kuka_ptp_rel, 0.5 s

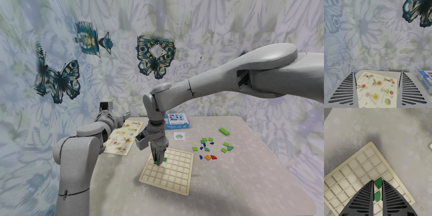R joints 27 -10 -115 -92 27 -38 59, 305 49 27, -1 0 -100, 80 60 -1, 22. L joints 75 -2 -1 -141 1 66 4, 481 266 192, 93 9 -34, 10 -100 0, 119. Base. Camera -120 24 581, 86 0 -51, 0 -100 -1

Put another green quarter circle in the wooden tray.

R: PTP_REL {A1 0.56, A2 0.69, A3 -1.03, A4 0.62, A5 1.09, A6 0.69, A7 -1.07}
R: GRIP(16.3)
